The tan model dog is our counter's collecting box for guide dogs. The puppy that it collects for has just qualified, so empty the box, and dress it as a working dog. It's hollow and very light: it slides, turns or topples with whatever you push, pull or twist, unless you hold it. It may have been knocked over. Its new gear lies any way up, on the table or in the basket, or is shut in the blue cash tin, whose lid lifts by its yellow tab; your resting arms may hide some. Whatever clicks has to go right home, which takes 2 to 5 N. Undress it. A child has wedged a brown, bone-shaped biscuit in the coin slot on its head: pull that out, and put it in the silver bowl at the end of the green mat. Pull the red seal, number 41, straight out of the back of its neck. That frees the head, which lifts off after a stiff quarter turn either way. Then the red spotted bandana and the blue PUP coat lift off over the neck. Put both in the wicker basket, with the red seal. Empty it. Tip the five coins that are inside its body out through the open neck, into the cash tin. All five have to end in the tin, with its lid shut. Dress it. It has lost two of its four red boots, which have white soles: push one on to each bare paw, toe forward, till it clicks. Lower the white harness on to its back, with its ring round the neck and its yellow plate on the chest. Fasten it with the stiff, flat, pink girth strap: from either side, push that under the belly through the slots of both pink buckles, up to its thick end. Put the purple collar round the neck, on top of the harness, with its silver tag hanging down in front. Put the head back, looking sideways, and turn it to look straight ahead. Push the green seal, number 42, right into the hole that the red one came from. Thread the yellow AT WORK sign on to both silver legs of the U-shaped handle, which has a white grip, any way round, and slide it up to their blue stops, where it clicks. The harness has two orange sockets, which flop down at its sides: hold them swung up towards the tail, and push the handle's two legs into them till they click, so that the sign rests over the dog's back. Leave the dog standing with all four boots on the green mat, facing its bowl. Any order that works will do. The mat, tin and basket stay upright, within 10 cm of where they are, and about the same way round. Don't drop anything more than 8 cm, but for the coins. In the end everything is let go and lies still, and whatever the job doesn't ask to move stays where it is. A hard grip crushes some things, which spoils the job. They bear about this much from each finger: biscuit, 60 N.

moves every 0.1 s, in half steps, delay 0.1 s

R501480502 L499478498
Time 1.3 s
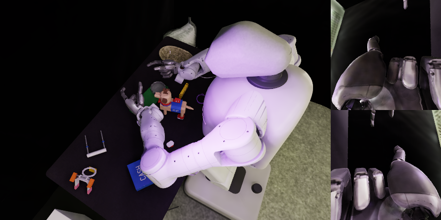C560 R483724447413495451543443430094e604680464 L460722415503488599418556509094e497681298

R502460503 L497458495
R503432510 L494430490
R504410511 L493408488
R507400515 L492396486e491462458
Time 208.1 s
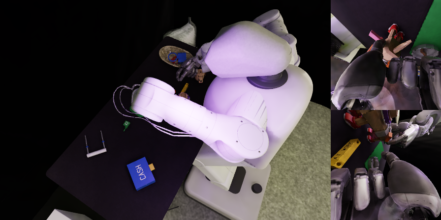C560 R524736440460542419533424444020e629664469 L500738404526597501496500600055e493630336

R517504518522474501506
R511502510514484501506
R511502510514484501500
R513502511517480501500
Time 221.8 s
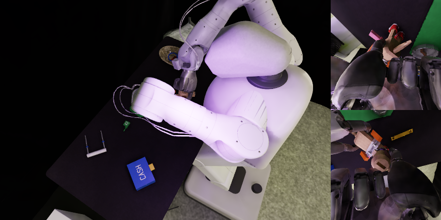C560 R522719407463591517499481598069e574607445 L500738404526597501496500600055e493630336

Re493492485
hold
hold
hold
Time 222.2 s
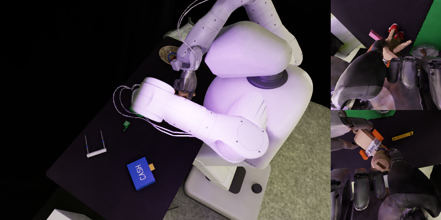C560 R522719406464592517498481598069e573606443 L500738404526597501496500600055e493630336

R500500500500500500521
R500500500500500500521
R500500500500500500514
hold
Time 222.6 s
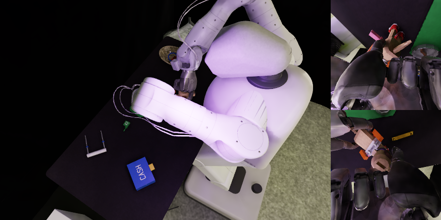C560 R522719406464592517498481598084e573606443 L500738404526597501496500600055e493630336

hold
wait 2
R502496499
R502494499
R502492499
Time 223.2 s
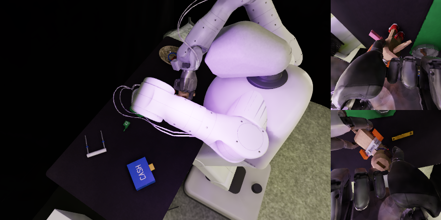C560 R523719406464592517498481598085e574605443 L500738404526597501496500600055e493630336

R503492498
R504490500e502484485 L500496500
R504488500e503482482 L500494500
R503488498 L493476492e494488474
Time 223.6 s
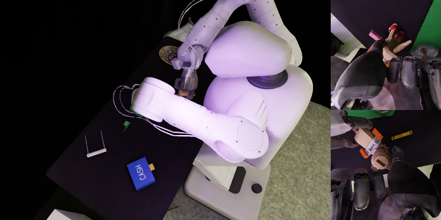C560 R523717406464592517498481598085e575603441 L499738404526597501496500600055e493629334

R505488497 L488460484e492478463
R506488499 L478460476
R504490500 L473464470500498500490
R503492498 L462478483500482500490
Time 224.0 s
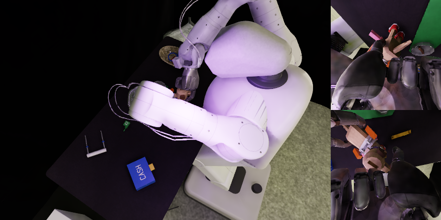C560 R524714406464592517498481598085e576601440 L495730399525597501495500600055e492625328

R503490498 L456490501499468498490
R504490500 L440496505499454498490
R504492500 L426496509502442499490e490508464
R503494498 L422494510502440499490e491510466
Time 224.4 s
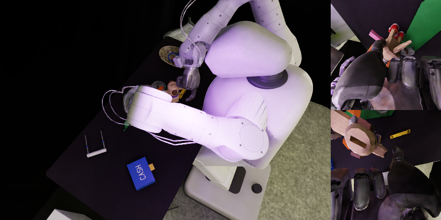C560 R525712405464592517498481598085e577600440 L482728400524597510461500592055e491624323

R503494498 L422494507501438497490
R502496499 L430494507502444499490
R500498500 L439496506500452500490
L456506505499468498490
